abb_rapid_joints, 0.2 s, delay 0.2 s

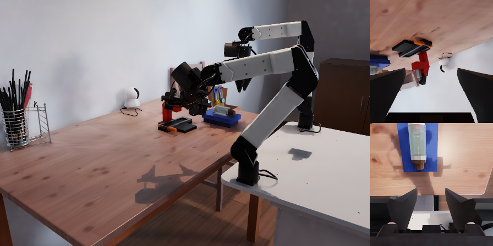R joints 21 95 87 -83 1 23, 271 -197 173, -1 0 -100, -3 -100 0, 47. L joints 12 54 41 -31 36 47, 282 262 181, 68 -44 -59, 66 72 21, 70. Camera -343 1109 502, 55 -77 -33, -81 -58 1
T_ROB_R: MoveAbsJ [21.3,95.4,87.5,-82.8,1.4,23.1], vmax, fine, tool0;
T_ROB_R: g_MoveTo 47.3;
T_ROB_L: MoveAbsJ [12.3,54.2,40.5,-31.5,35.9,46.9], vmax, fine, tool0;
T_ROB_L: g_MoveTo 69.6;

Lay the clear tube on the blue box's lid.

Stop;
